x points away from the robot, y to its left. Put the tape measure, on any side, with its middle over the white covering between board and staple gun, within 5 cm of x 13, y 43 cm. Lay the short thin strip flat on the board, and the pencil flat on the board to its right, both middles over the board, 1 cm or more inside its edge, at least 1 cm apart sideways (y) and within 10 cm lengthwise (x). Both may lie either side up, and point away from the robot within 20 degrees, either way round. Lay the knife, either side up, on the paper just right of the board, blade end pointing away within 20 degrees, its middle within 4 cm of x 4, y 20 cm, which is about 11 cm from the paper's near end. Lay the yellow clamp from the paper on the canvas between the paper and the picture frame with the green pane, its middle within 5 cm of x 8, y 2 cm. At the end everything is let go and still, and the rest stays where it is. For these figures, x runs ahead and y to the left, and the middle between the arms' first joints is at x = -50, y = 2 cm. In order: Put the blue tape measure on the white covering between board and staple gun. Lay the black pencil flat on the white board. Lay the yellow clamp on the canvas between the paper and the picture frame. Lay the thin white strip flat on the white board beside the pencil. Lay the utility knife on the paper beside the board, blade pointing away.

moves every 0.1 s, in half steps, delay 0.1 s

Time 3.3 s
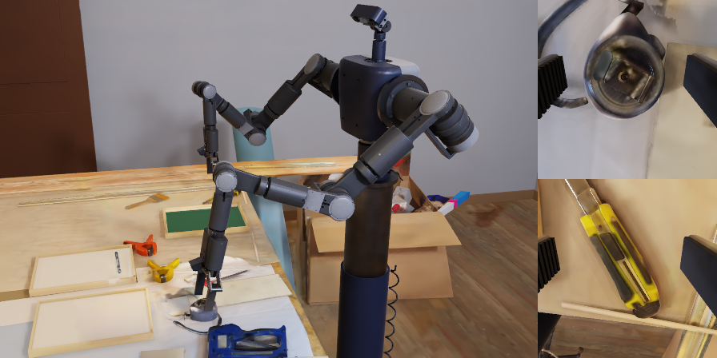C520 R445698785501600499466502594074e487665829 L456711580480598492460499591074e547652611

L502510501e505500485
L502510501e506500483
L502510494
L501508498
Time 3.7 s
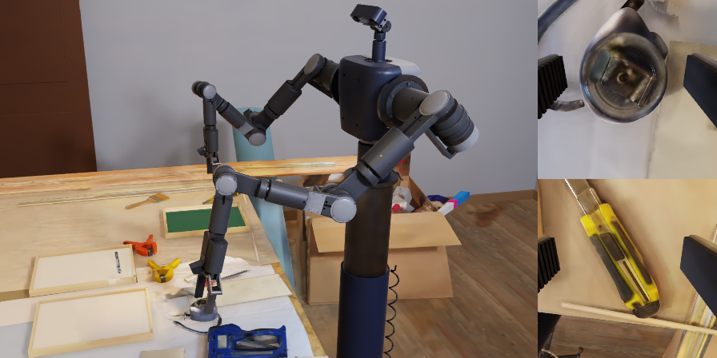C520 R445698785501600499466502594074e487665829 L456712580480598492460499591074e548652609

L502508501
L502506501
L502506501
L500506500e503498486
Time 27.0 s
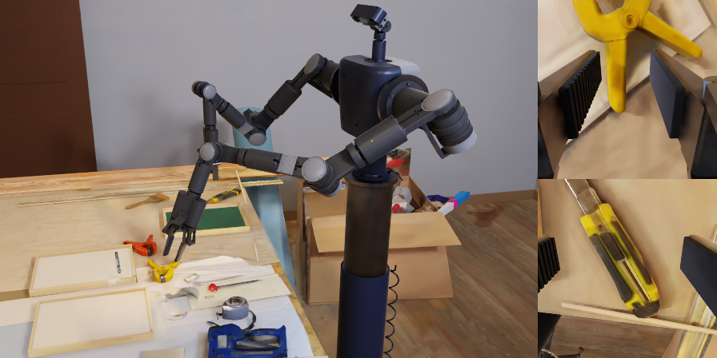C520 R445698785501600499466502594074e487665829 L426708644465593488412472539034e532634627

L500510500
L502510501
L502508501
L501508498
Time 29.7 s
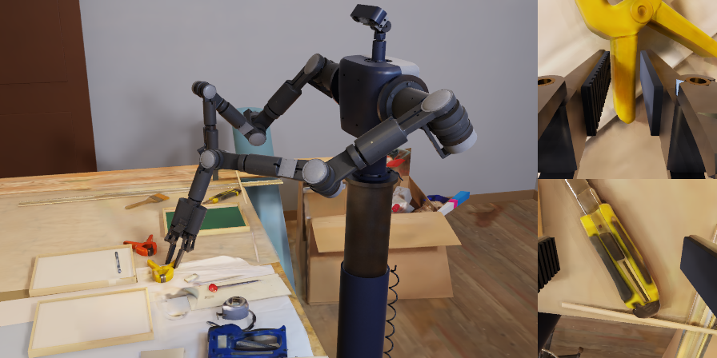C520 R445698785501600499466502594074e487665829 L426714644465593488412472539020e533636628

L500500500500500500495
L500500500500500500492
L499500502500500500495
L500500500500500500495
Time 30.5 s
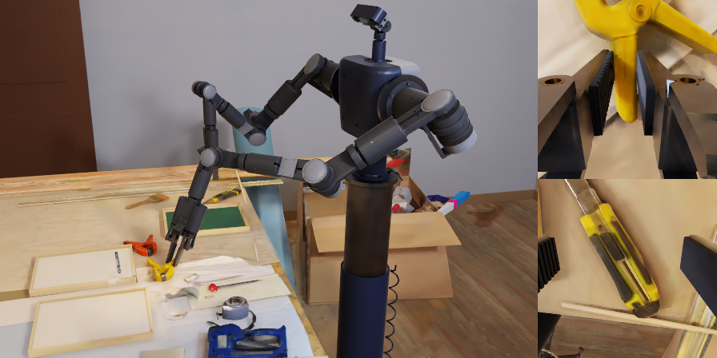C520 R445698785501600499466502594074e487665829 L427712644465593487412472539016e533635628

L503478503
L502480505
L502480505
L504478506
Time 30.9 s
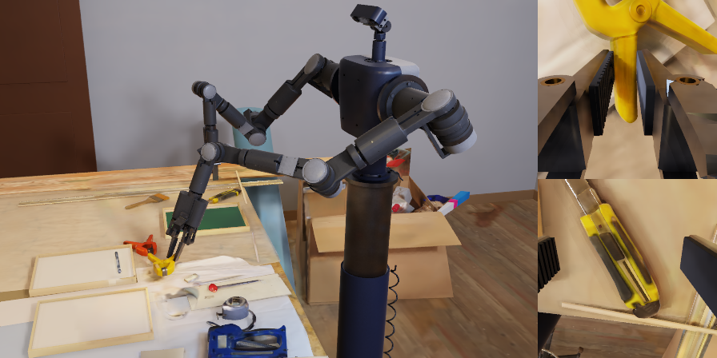C520 R445698785501600499466502594074e487665829 L427708645465593487412472539016e533635627

L502486505
L499496502
hold
hold
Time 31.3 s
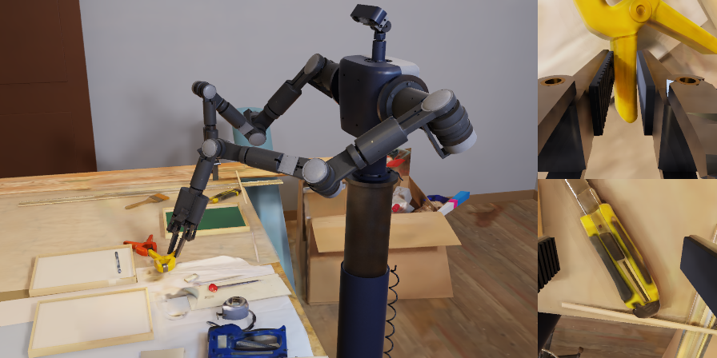C520 R445698785501600499466502594074e487665829 L428706645465593488412472539016e533635626

L504500508500502500500e503506499
L518504532500508500500e508520501
L541508564498514499500e516538504
L561512588498518499500e523552508
L577512605498522499500e528562510
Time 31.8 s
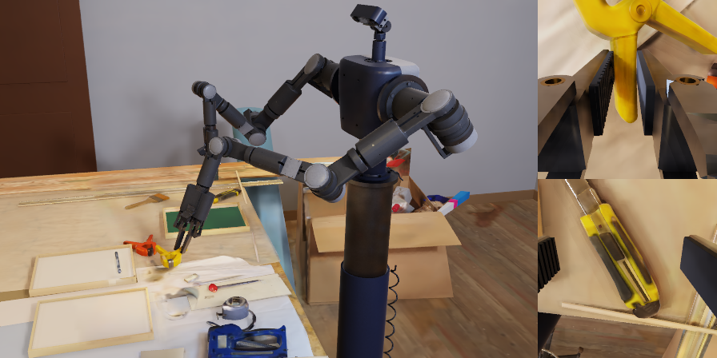C520 R445698785501600499466502594074e487665829 L433706654464593489415473545016e535640627

L591510608501524498500e532564512
L594506603503522499500e534562510
L591502589504520501500e534556510
L575500568504516501500e529546508
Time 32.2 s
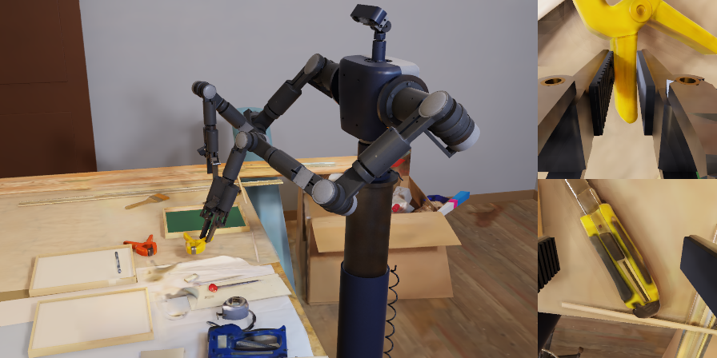C520 R445698785501600499466502594074e487665829 L449707672464593494422473556015e540650629

L549502541503508499500e519528507
L519502518e507510505
L503500503
hold
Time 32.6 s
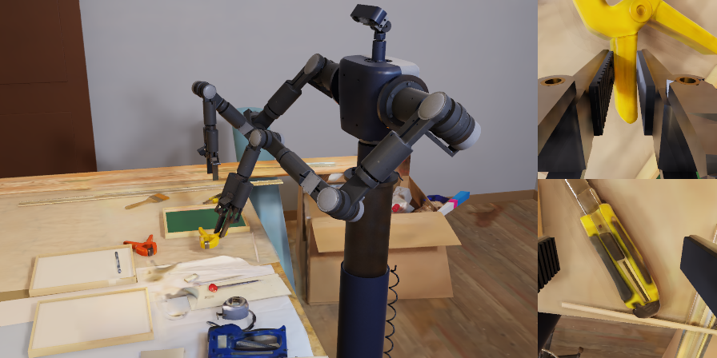C520 R445698785501600499466502594074e487665829 L459707681463593498426472561016e544657630

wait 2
L500506500
L500512500
L502514501
L502512501e513520516
L500512500e515522518
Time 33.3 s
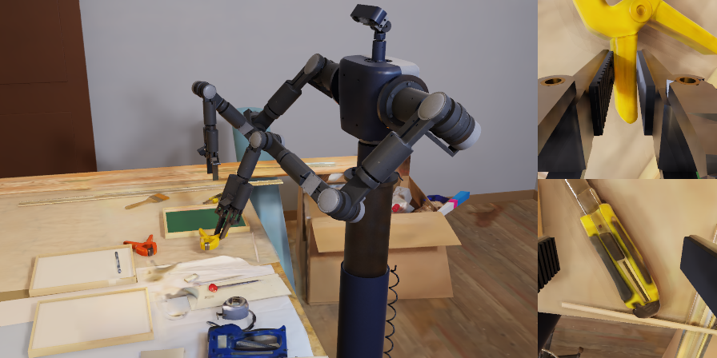C520 R445698785501600499466502594074e487665829 L459708681463593498427472562016e545658630

L502512505
L501510503
L502510501
L501508498
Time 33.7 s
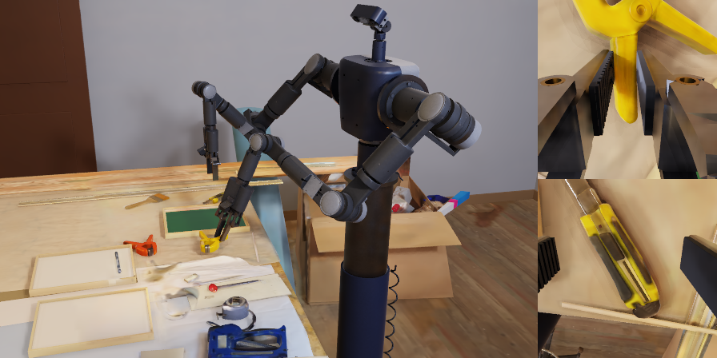C520 R445698785501600499466502594074e487665829 L460710682463593498426472562016e547660632

L500506500e509512510
L500506500e510512512
L503506503
L502506501
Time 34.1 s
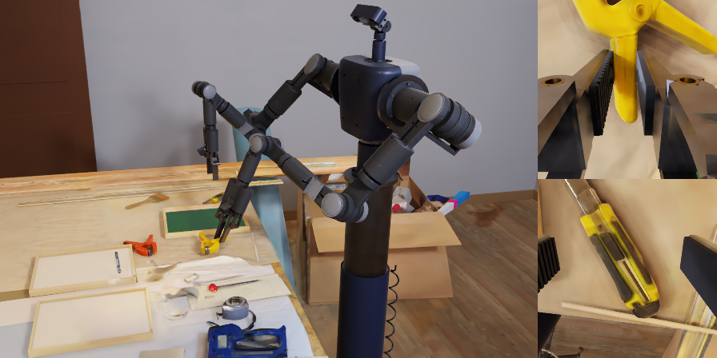C520 R445698785501600499466502594074e487665829 L460712682463593498427472562016e548662634

L500506500
L500506500
L500506500
L500506500
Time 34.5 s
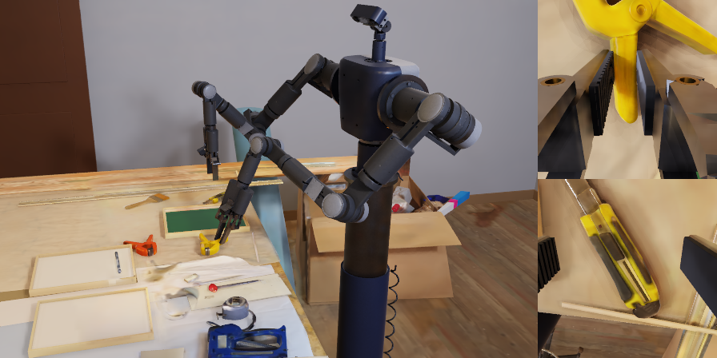C520 R445698785501600499466502594074e487665829 L460713682463593498426472562016e548662634

L500506500
L500504500
L501504498
L501506498e508510507
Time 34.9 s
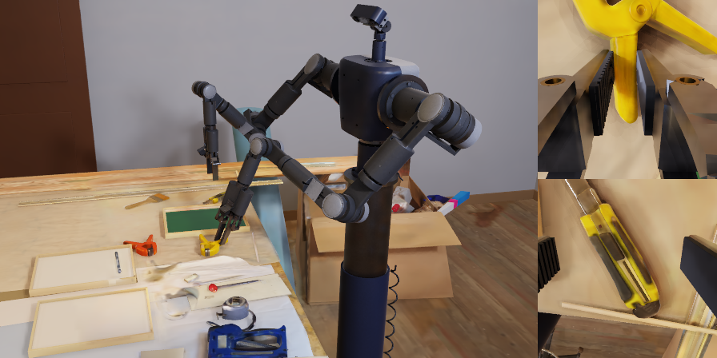C520 R445698785501600499466502594074e487665829 L460714682463593498426472562016e549662634

L502504501e507510509
L503504503
hold
hold
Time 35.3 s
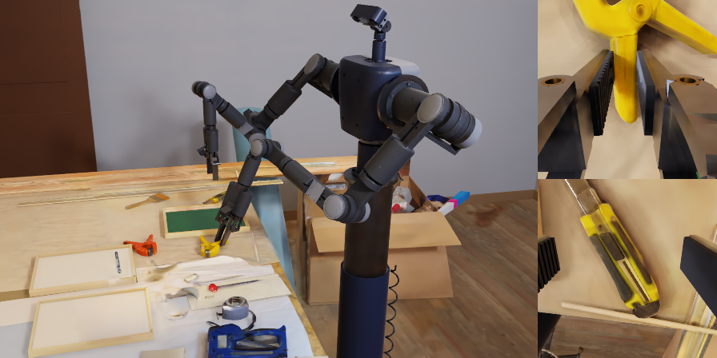C520 R445698785501600499466502594074e487665829 L460714682463593498426472562016e549663635

hold
L500500500500500500521
L500500500500500500521
L500500500500500500516
hold
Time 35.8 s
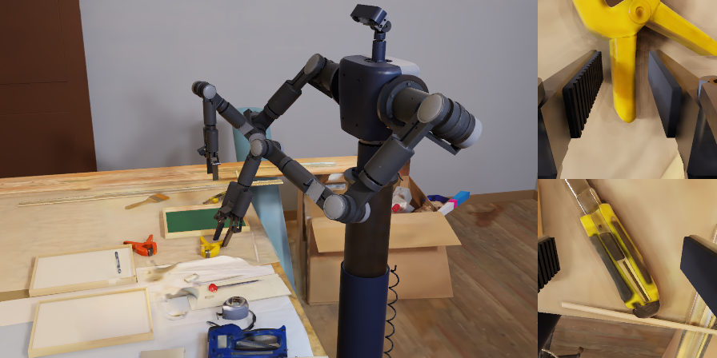C520 R445698785501600499466502594074e487665829 L460714682463593498426472562032e549664635

hold
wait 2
L500492500
L500482500
L499478502
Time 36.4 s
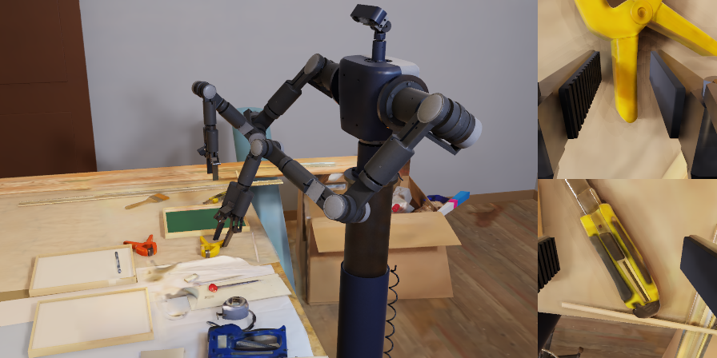C520 R445698785501600499466502594074e487665829 L460714681463593498426472562034e549663635

L497476501
L497476501
L497476501
L498478499
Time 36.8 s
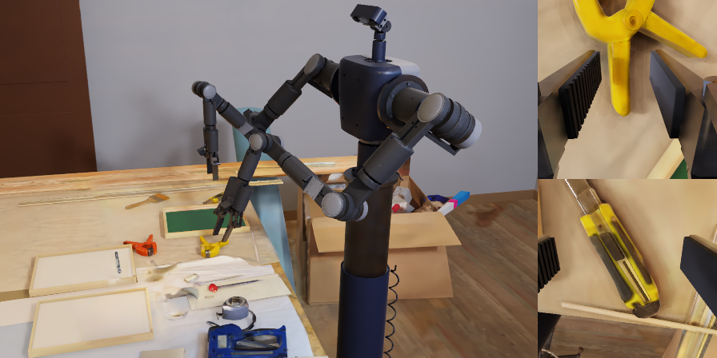C520 R445698785501600499466502594074e487665829 L460709681463593497426472562034e548662635

L498478499
L499486502
L499494502
hold
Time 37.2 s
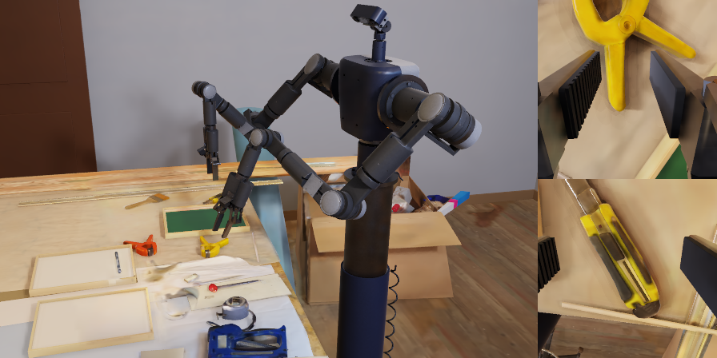C520 R445698785501600499466502594074e487665829 L460706681463593498426472562034e547661636

hold
L504500499501498498500e501500498
L516504497507488494500e501500498
L532510495510474489500e503502499
L546514491513464483500e502502501
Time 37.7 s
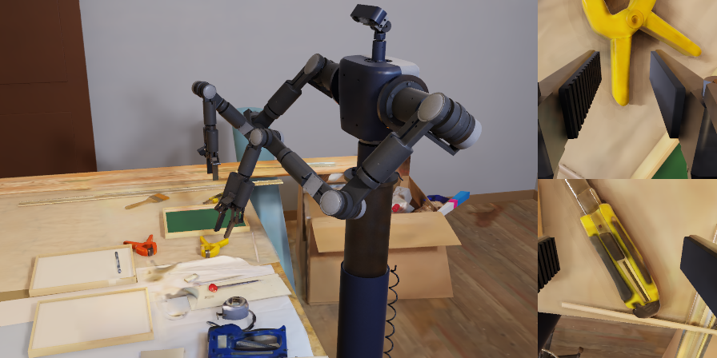C520 R445698785501600499466502594074e487665829 L462707681466594498421473556034e547661636

L556514493514458480500e502502501
L564514494513454477500e503502499
L569510493511452476500e503502499
L567506492510454478500e503504499
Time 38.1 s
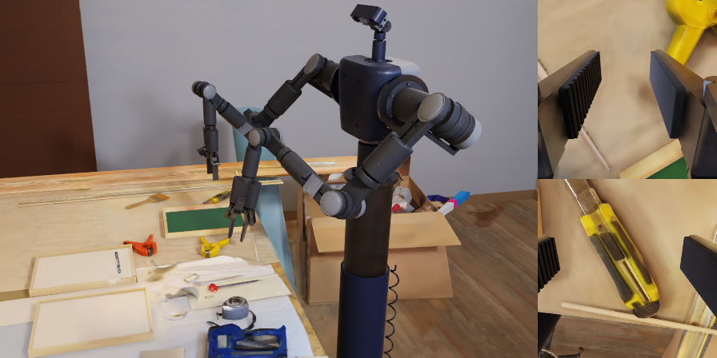C520 R445698785501600499466502594074e487665829 L475710679482598498404483524034e547661635

L560504492508458479500e503504499
L553502494505464481500e502502501
L540500495503472486500e500500500
L522500497501484492500e500500500
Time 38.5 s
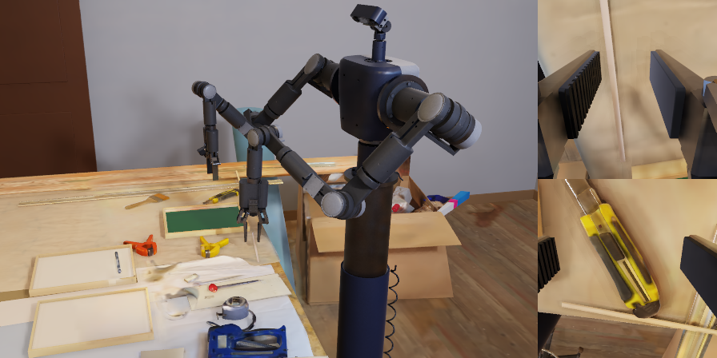C520 R445698785501600499466502594074e487665829 L487710678497600500400497494034e548661635

L509500499499494497500e499500502
hold
hold
hold
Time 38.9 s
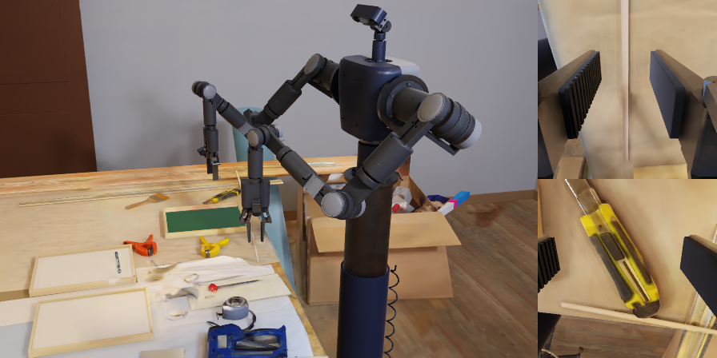C520 R445698785501600499466502594074e487665829 L489710678500600500401500488034e548661635

hold
L500506500
L500512500500502500500
L502514501
L502512501e497494480
L503512499e496492477
L499510491
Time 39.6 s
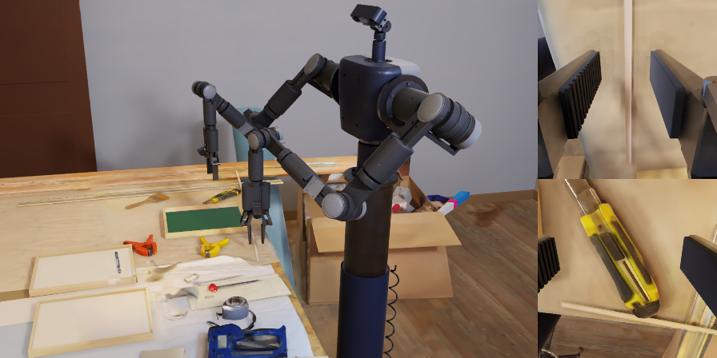C520 R445698785501600499466502594074e487665829 L490713678500600501401500489034e548662634

L499508497
L500508500
L500508500
L501508498
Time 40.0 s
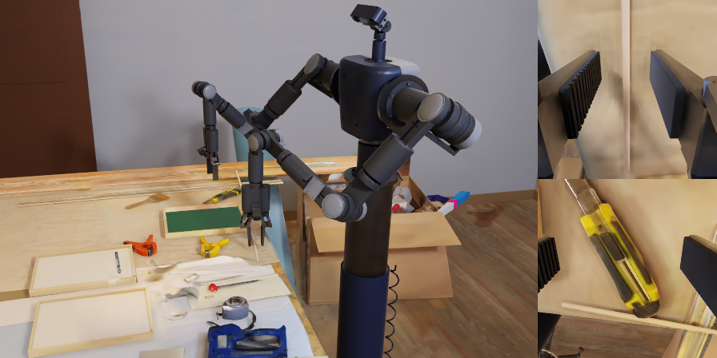C520 R445698785501600499466502594074e487665829 L489714678500600501401500489034e548662632

L501506498
L501506498
L500504500
L500504500
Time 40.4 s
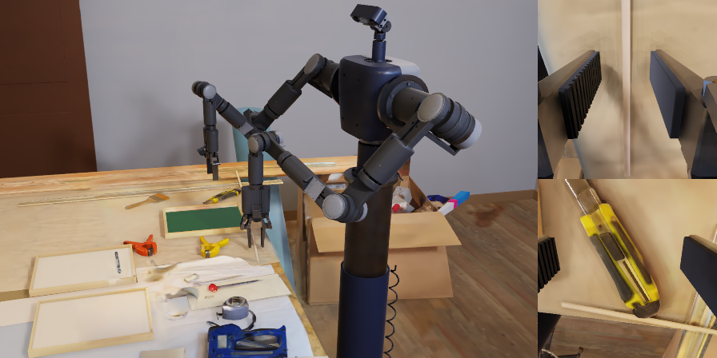C520 R445698785501600499466502594074e487665829 L489715678500600501401500489034e548662632

L500506500
L500506500
L500506500
L501506498
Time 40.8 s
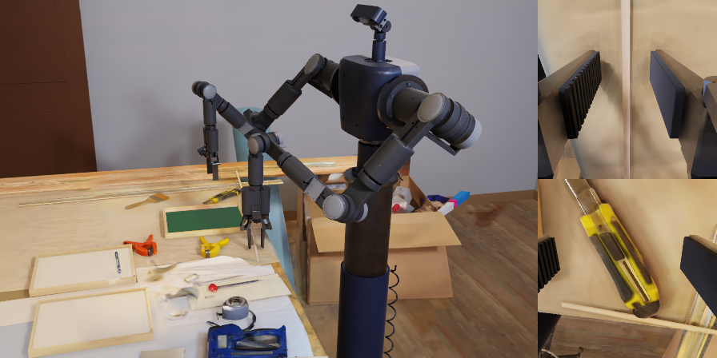C520 R445698785501600499466502594074e487665829 L489716678500600501401500489034e549662632

L501506498
L501506498
L500506500
L500504500
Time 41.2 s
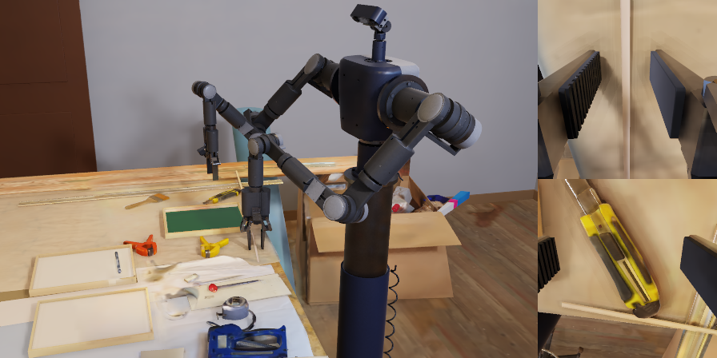C520 R445698785501600499466502594074e487665829 L489717678500600501401500489034e549663632

hold
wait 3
L500500500500502500495
L500500500500502500495
L500500500500500500495
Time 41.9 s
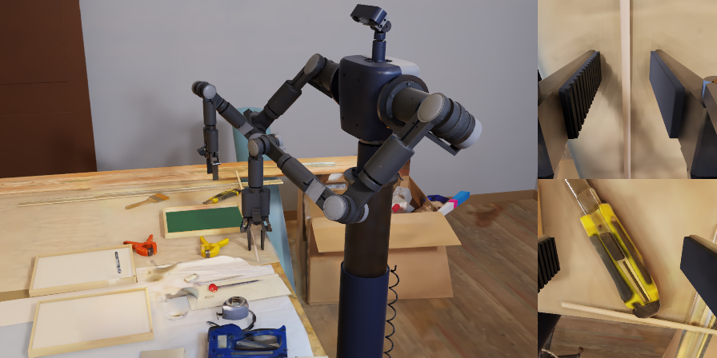C520 R445698785501600499466502594074e487665829 L489718678500600501401500490034e549663632

L500500500500500500494
L500500500500500500495
L500500500500500500494
L501500498500500500494
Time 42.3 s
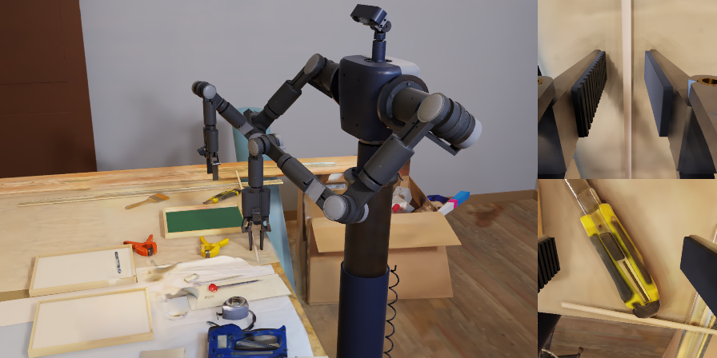C520 R445698785501600499466502594074e487665829 L489718678500600501401500489026e549663632

L501500498500500500494
L500500500500500500494
L500500500500500500494
L500500500500500500495
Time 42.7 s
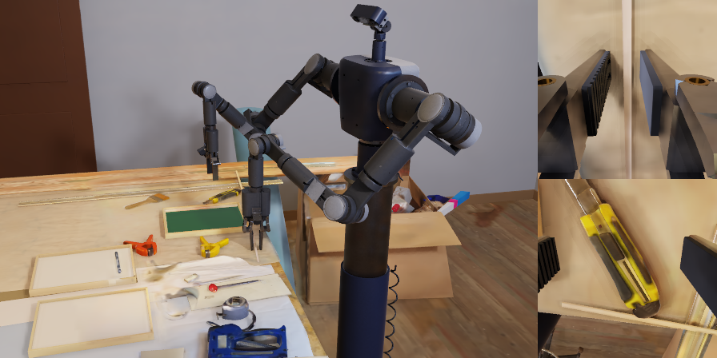C520 R445698785501600499466502594074e487665829 L490718678500600501401500489019e549663632

L500500500500502500494
L500500500500502500494
L500500500500500500495
L500500500500500500495
